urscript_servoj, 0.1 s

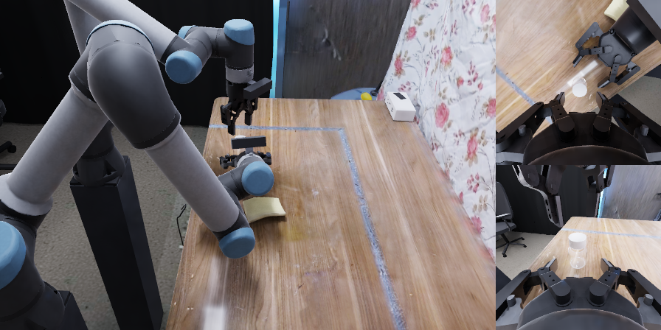R joints -161 -47 113 -174 -26 -70, 434 274 46, -16 89 -42, 99 17 0, 85. L joints -190 -93 126 -123 -90 30, 424 313 128, 0 0 -100, -64 -77 0, 62. Camera 469 -711 772, -2 79 -61, 100 2 0
servoj([-2.8143, -0.8195, 1.9707, -3.0434, -0.4591, -1.2156]) # right
rq_move(0) # right
servoj([-3.3098, -1.6186, 2.1969, -2.1474, -1.5696, 0.5285]) # left
rq_move(69) # left

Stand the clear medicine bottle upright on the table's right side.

servoj([-2.7940, -0.7944, 1.9548, -3.0916, -0.4675, -1.1717]) # right
